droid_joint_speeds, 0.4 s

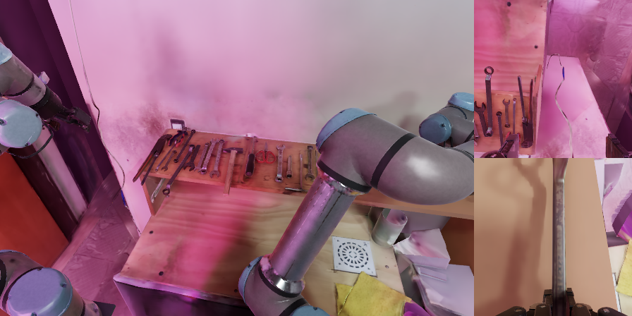R joints 43 -62 76 -104 -90 -124, 565 -714 339, 0 0 -100, -98 21 0, 16. L joints 73 -126 112 -102 -80 -16, 373 382 576, 48 2 -88, -4 100 1, 88. Camera -237 -186 1029, 76 12 -63, 15 -99 0

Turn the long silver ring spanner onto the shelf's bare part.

[0.00, 0.03, 0.06, -0.08, 0.00, 0.00, 1.00, 0.00, 0.00, 0.00, 0.00, 0.00, 0.00, 0.00]
